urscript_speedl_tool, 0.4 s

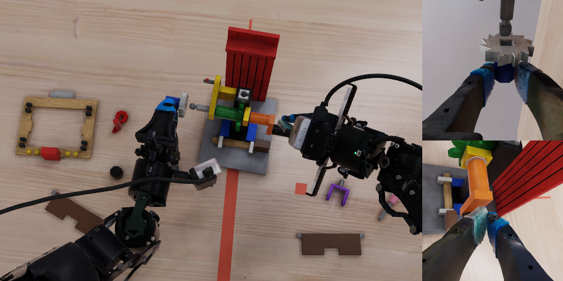R 112 784 305, -69 50 52, 32 -44 84, 0. L -64 789 334, 21 0 98, 2 100 0, 18. Camera 909, 0 94 33, 100 0 0

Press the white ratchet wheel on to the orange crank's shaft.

speedl(in_tool([0.000, 0.000, 0.000, 0.00, 0.00, 0.00]), a=5) # right
rq_move(255) # right
speedl(in_tool([0.008, -0.002, -0.005, -0.03, -0.06, 0.05]), a=5) # left
rq_move(255) # left
